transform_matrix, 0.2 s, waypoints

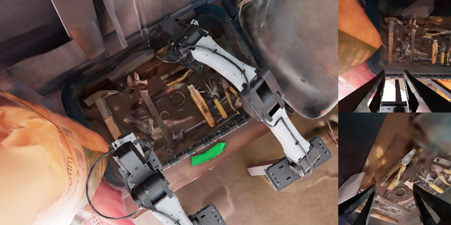R 465 -70 815, 4 -1 -100, -83 -56 -3, 78. L 268 222 961, 40 0 -91, 0 -100 0, 40. Camera 164 174 2222, 13 -8 -99, -52 -85 0
right matrix: 0.556 -0.830 0.038 0.465 -0.831 -0.556 -0.008 -0.070 0.028 -0.027 -0.999 0.815; gripper: 0.078
left matrix: 0.914 0.004 0.405 0.268 0.004 -1.000 0.001 0.222 0.405 0.000 -0.914 0.961; gripper: 0.040

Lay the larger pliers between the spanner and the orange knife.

right matrix: 0.089 -0.996 0.000 0.458 -0.996 -0.089 0.003 -0.071 -0.003 -0.001 -1.000 0.814; gripper: 0.081
left matrix: 0.914 0.004 0.406 0.268 0.004 -1.000 0.001 0.222 0.406 0.000 -0.914 0.961; gripper: 0.041
